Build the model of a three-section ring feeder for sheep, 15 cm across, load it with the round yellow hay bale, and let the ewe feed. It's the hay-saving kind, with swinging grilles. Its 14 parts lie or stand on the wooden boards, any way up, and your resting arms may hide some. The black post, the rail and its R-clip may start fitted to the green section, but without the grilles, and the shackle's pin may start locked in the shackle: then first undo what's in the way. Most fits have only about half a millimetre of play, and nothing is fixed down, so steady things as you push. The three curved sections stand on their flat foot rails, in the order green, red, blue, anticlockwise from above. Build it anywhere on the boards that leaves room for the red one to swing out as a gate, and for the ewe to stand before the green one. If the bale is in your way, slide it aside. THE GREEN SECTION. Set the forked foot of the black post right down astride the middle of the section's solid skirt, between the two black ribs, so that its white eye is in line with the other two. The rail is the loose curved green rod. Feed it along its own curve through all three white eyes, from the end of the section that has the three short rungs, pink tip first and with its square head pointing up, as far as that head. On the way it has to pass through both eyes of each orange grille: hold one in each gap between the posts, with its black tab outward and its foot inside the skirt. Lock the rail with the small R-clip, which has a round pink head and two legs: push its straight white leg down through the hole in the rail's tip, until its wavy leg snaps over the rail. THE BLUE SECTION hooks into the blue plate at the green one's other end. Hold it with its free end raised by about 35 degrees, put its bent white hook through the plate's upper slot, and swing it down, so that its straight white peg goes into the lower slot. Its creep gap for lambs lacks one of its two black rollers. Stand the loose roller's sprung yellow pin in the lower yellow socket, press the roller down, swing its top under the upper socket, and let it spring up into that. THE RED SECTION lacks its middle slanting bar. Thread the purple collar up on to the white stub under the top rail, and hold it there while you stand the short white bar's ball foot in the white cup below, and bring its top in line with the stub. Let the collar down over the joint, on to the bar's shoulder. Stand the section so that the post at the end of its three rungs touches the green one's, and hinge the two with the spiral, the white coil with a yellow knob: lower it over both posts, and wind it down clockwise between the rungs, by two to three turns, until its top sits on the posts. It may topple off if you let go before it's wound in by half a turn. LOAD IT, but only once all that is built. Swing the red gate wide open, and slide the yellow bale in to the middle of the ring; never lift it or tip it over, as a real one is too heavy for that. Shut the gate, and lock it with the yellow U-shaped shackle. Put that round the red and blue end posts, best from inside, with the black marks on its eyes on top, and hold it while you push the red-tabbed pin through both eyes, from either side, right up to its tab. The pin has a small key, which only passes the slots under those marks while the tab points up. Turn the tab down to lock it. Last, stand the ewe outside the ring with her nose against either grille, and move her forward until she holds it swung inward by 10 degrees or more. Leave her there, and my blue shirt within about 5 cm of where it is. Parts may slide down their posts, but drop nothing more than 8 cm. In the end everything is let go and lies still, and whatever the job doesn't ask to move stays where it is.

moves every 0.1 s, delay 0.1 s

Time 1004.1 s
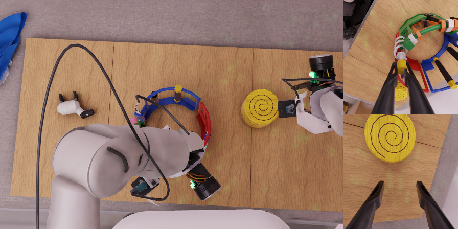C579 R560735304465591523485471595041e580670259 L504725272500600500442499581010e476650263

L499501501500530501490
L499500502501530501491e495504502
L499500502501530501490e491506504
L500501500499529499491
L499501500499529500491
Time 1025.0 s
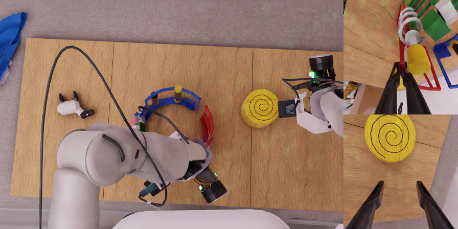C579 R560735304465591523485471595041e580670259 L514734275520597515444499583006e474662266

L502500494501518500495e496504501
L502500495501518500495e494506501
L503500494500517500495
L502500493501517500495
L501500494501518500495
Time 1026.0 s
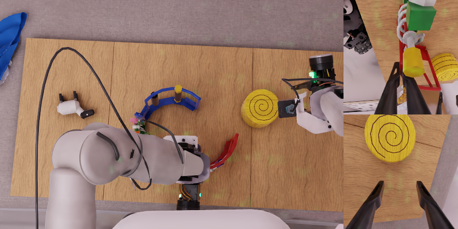C579 R560735304465591523485471595041e580670259 L514734268526597502506496600006e472663266

L500499495500517500495e494504501
L499500496500518500495e493506501
L499500496500516499495
L500499497500510499495
L499499497500509499495
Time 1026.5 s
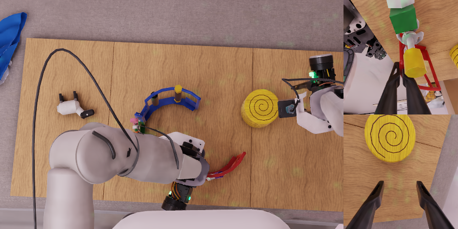C579 R560735304465591523485471595041e580670259 L514734266525597494535497593006e471664266

L499499497500512499495e495504501
L499499498500511500495e494506501
L499500498500510500495
L499500498500511499495
L498500498500512499495
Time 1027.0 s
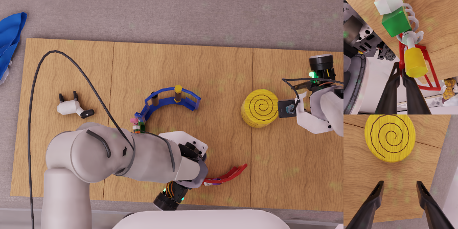C579 R560735304465591523485471595041e580670259 L513734264523597489553497585006e469665267

L498499498500512500495
L498499498500511500495
L498499499500511499495e497502500
L498500499500511500495e497503500
L499501498500510499495
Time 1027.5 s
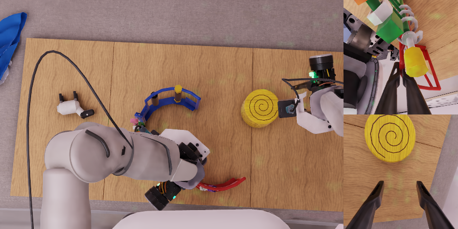C579 R560735304465591523485471595041e580670259 L511734263520597484570497571006e469664267

L500501498500508499495
L500501499500504500495
hold
hold
hold
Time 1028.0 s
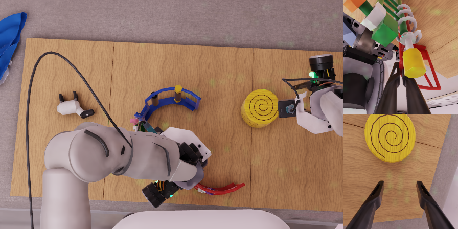C579 R560735304465591523485471595041e580671259 L511734263519597483576496565006e469665267

R500506500
R500512500
R499516499
R499515499500499500500
R500515500
R500515500
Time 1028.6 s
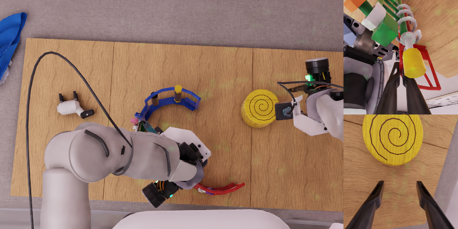C579 R560741304464591523485471594041e577675260 L511734263519597483576496565006e469665267

R500513500
R497513499
R495513499
R494514499500499500500
R496511500
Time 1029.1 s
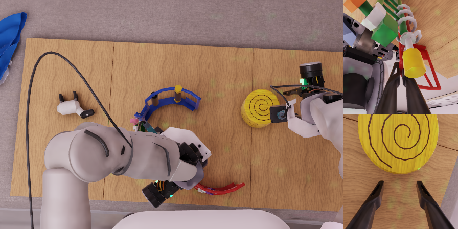C579 R558748304464591522484471594041e574680261 L511734263519597483576496565006e469665267

R492506498500499501500
R488502497
R489501497
R490501497499498503500
R488502495499497505500
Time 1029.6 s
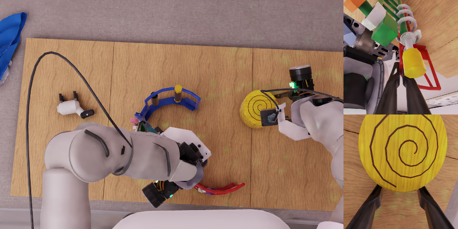C579 R554750302463590522483470594041e572682261 L511734263519597483576496565006e469665267

R486503493499497505500
R491502495499498503500
R490502495499498503500
R487503494499497504500
R485504492499497505500
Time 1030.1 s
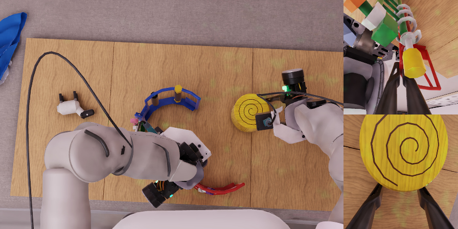C579 R549751300456588519482470594041e571683261 L511734263519597483576496565006e469665267

R486504493499497505500
R490503495499498504500
R490502496499498503500
R488502495499498503500
R485502494499498504500
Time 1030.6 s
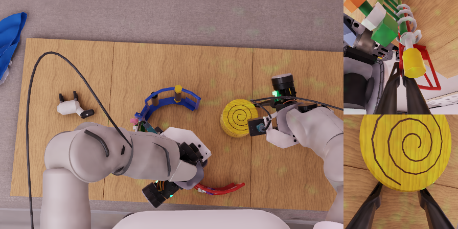C579 R543752298449585516480470593041e570685261 L511734263519597483576496565006e469665267

R485503493499497504500
R487502494499498503500
R487501495
R486501495500499501500
R484500495
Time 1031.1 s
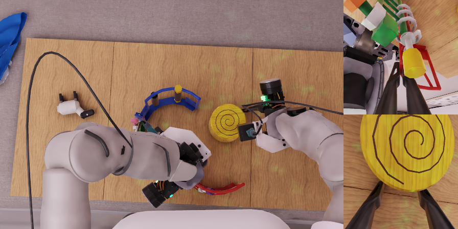C579 R537753295445583514478471593042e568686261 L511734263519597483576496565006e469665267

R484499495
R486499496500499501500
R487499496
R485500496499500503500
R484500496499501504500
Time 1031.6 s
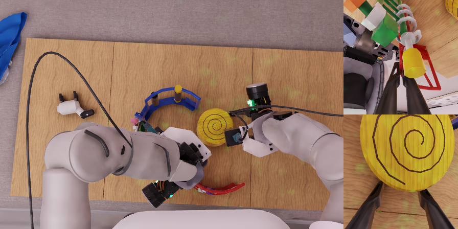C579 R530753293444582513478470593042e567686262 L511734263519597483576496565006e469665267

R485500495499502503500
R488500495499501503500
R487500495499502506500
R486500496499504509500
R486500495499505509500
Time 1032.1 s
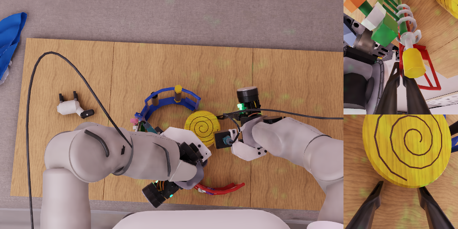C579 R523753291438577514484470594042e566687262 L511734263519597483576496565006e469665267

R488500495499505508500
R492500496499502505500
R493500498499501504500
R491500499499501505500
R491500499499502505500
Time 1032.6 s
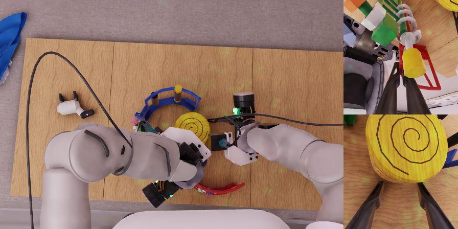C579 R519753289431570517493470595042e565690260 L511734263519597483576496565006e469665267

R492500499500502505500
R492500499500502505500
R493501499500502504500
R494501499500501503500
R494500499500501503500
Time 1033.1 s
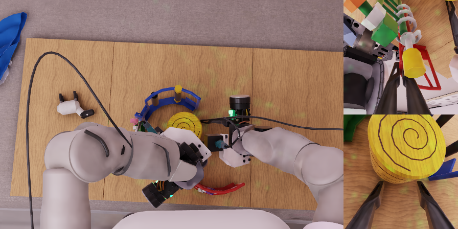C579 R515753289426565519498470595042e564692260 L511734263519597483576496565006e469665267

R495500499500501503500
R495500499500501503500
R496500500500501502500
R496500500500501502500
R496500500500502503500
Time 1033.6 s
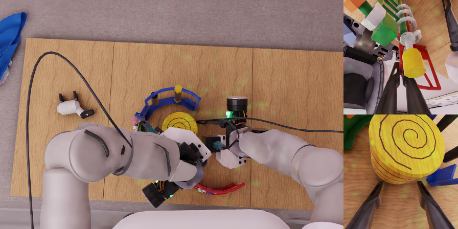C579 R513753289424561520501470595042e562693259 L511734263519597483576496565006e469665267

R496500500500502503500
R496501500
R496501500500501502500
R496500500500502503500
R496500500500502503500
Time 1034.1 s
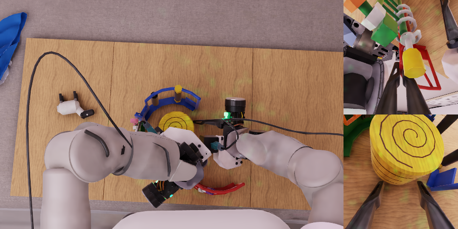C579 R511753289422558522504470595042e561695258 L511734263519597483576496565006e469665267

R496500500
R496500500500501502500
R498500500
hold
hold
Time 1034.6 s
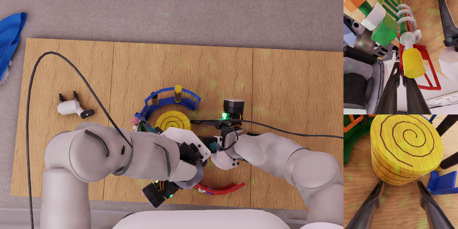C579 R509753289420556523507470595042e561695258 L511734263519597483576496565006e469665267

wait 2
R506499500
R511497500499501500500
R514496499
R510497499499500499500
R509494501498501499480
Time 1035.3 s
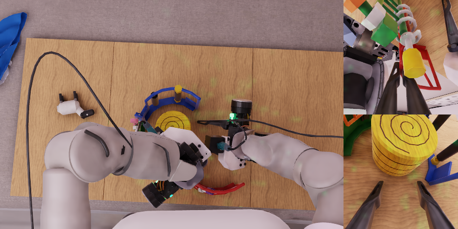C579 R513752289421556524508471595042e564694258 L511734263519597483576496565006e469665267

R509491502497502500480
R509489503497503500488
R509488503497503499500
R509488503497503500500
R509488503497503500500
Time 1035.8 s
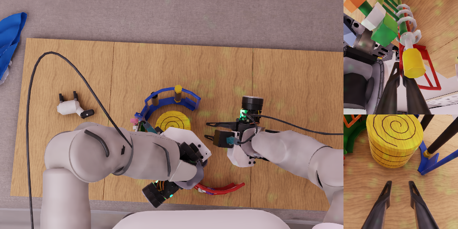C579 R518747290422558524513477596022e570689258 L511734263519597483576496565006e469665267

R508490503497502500500
R508489503498502500500
R508489503498502499500
R509488503497502499500
R509488503497503500500
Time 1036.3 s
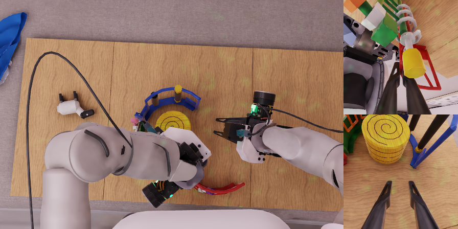C579 R522742291424560525516481597022e575685258 L511734263519597483576496565006e469665267

R509488503497503500500
R509488502497502500500
R508489502498502500500
R508490502498502500500
R508489503497502500500
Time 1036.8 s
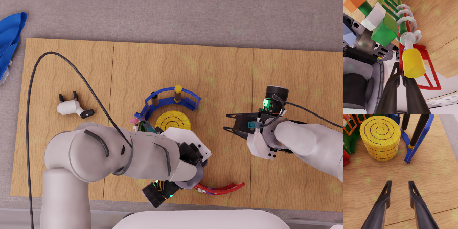C579 R527737292425561525521486597022e579681257 L511734263519597483576496565006e469665267

R509488503497503499500
R509488503497503499500
R509488502497503500500
R508488503497502500500
R507490502498502500500
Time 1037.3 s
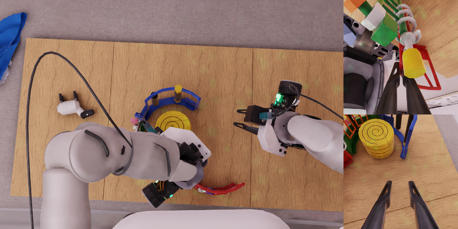C579 R532731294427564525526492596022e582677256 L511734263519597483576496565006e469665267

R508489502498502500500 L500500499500499500495
R509489502497502500500 L501500500500498500495
R509488503497503500500 L501499501500497500495
R509488503498503499500 L501499501500497500495
R509488503498502499500 L501499501500497500495
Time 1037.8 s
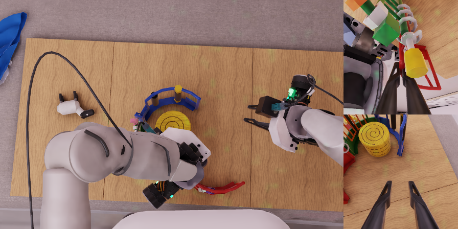C579 R536726295429565525531496595022e585673254 L511734263520597483574497567006e469665267

R508488502497502500500 L501498501500496500495
R507489502497502500500 L501498502500496499495
R504494501 L503498503500491499495
R501498500 L504498504500486499495
L504499504500484500495
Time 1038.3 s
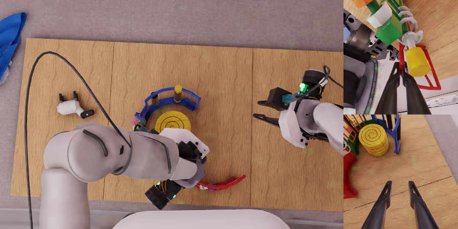C579 R539722296430567525534500594022e587670253 L512734264522597486566497575006e468665267

L504499504500483500495
L503499504499484500495
L503499504499484499495
L503500504500483499495
L503500504500483500495
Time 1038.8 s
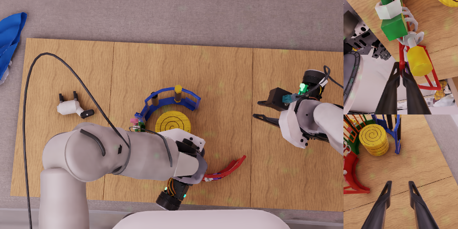C579 R539722296430567525533500594022e587670253 L513734267525596492541497591006e468666267

L502499504499484500495
L502499505500484500495
L502499505500483500495
L502499504500483500495
L502500505500483500495
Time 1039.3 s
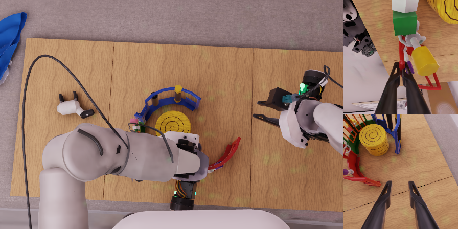C579 R539721296430567525533500594022e587670253 L514734269526597500511497599006e467668267

L501500505499484499495e496508500
L501499505499484499495e495508499
L501499504500483500495
L501499502500490500495
L500500502499492500495
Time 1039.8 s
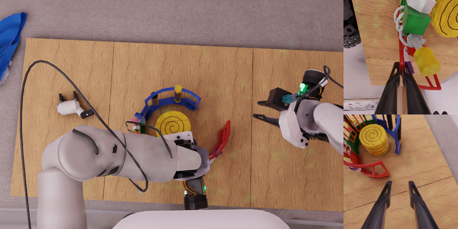C579 R539721296430567525533500594022e587670253 L514734272525596508483496598006e466671266

L500500503499489500495
L500499503500489500495
L500499503500490500495
L500499503500489500495
L500499503500489500495
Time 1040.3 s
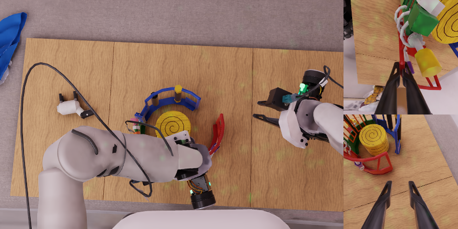C579 R539721296430567525533500594022e587670253 L514734273523597512466496594006e466672266

Re498495503 L500500503499489500495
Re498495503 L499500503499489500495
L499499503500489500495
L499499501500493499495
L499499501499493499495
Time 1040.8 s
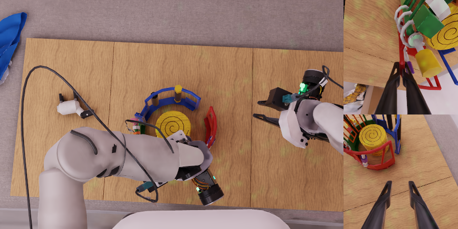C579 R539721296430567525533500594022e587669253 L514734275520597516449496586006e466673266

L499500502499490500495
L499500503500489500495
L500499501500494500495
hold
hold
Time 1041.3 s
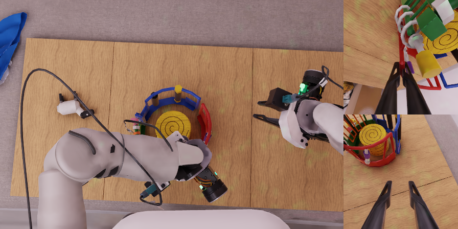C579 R539722296430567525533500594022e587669254 L513734276518597519439496579006e465674266

hold
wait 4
L501500502
L502500503
L502500503
L501500502
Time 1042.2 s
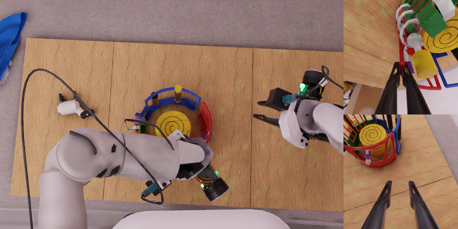C579 R539721296430567525533500594022e587669254 L514734276518597518438497579006e466674266

L501501502501501501495
L502501503
L501501504
L500500503
hold
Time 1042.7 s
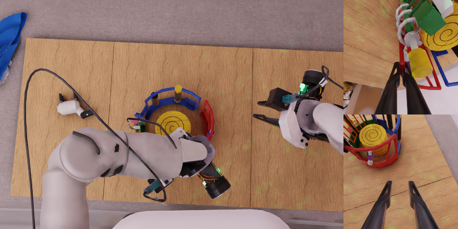C579 R539721296430567525533500594022e587669254 L514734277518597519439496579006e467674266

hold
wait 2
L499501500500498500495
L499501499500495500495
L499501498500495499495
L499502498500496499495
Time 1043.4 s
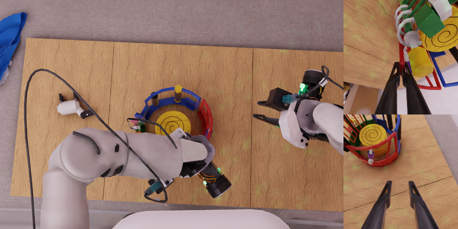C579 R539721296430567525533500594022e587669254 L514734278517597520436495577006e467675266

L499502499
hold
hold
hold
L500500500499499500515
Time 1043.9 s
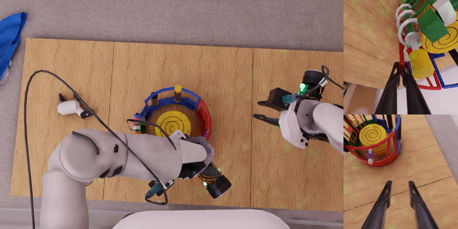C579 R539721296430567525533500594022e587669254 L514734277517596521434495575006e466675266

L500500500499500500515
L499494498500500500511
L497489497
L497486498
L498487499
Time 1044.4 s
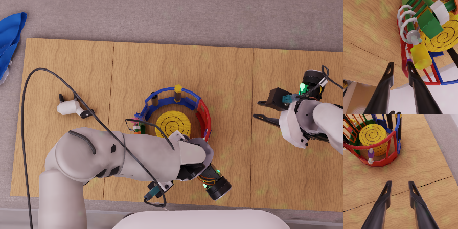C579 R539721296430567525533500594022e587669254 L513732276517596520434496575019e465673266

L498487500499499499500
L497486500499497499500
L497485501499496499500e497485501
L498485500499497499500e498484501
L498487501499498500500
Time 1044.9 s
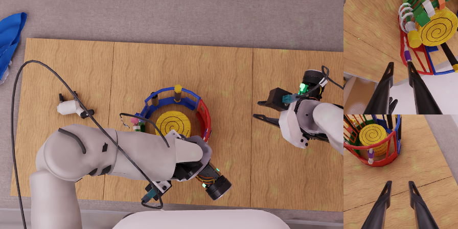C579 R539721296430567525533500594022e587669254 L512725276518597519431498572019e463668266

L495493500496491498523
L491497499494485496523
L488500500494483496512
L488500500494483495500
L488500500494483495500
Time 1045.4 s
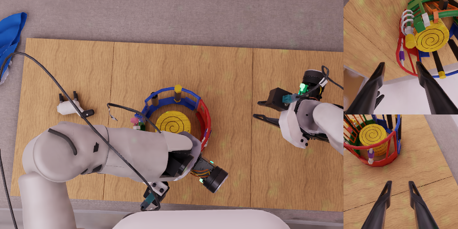C579 R539721296430567525533500594022e587669254 L509722275521597514417509555041e460663266

L489500500494484496500
L489500499494484496500
L489500499493483495500
L489500499493483495500
L490500498493483495500
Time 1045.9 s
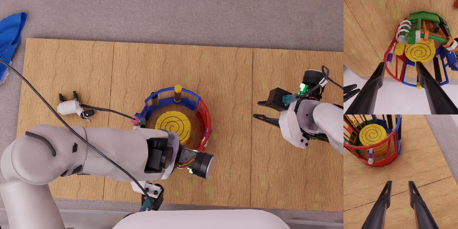C579 R539721296430567525533500594022e587669254 L503722275526596510406522526041e453662265

L490500498493483495500
L490500499493483495500
L490500499493483495500e489495495
L490499499493483495500e490492495
L489499500494484495500
